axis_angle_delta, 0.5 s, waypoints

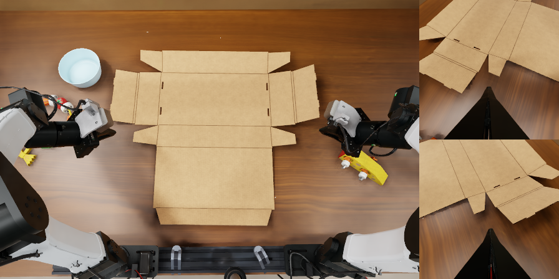R 308 -267 88, 31 57 -76, 89 -45 3, 0. L 310 282 80, 27 -63 -73, -92 -40 0, 0. Camera 65 30 788, 30 0 -95, -1 -100 0

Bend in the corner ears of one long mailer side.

right position: -0.6 1.2 -1.1; rotation: 0.86 0.36 0.35 3.6
left position: 0.0 0.0 0.0
